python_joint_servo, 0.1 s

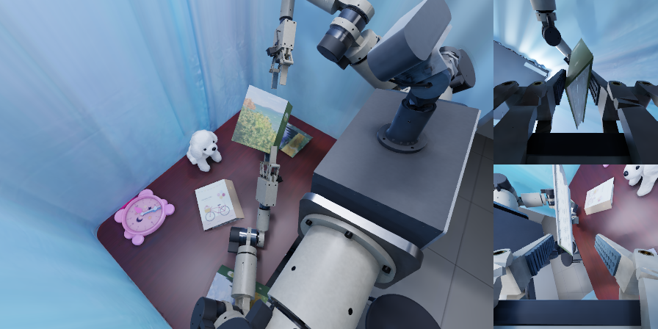R joints -133 -112 49 -37 92 -122 141, 385 -189 387, -40 64 -66, 63 -33 -70, 58. L joints 46 90 158 62 -29 52 -69, 286 -31 265, 41 -66 63, 64 -28 -71, 30. Camera 76 353 821, 35 -43 -83, -77 -64 0
right.servo_j([-2.326, -1.959, 0.850, -0.639, 1.604, -2.126, 2.456])
right.gripper.move(0.058)
left.servo_j([0.799, 1.567, 2.749, 1.079, -0.507, 0.902, -1.200])
left.gripper.move(0.030)

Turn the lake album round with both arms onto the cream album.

right.servo_j([-2.324, -1.962, 0.807, -0.618, 1.676, -2.159, 2.476])
right.gripper.move(0.059)
left.gripper.move(0.000)
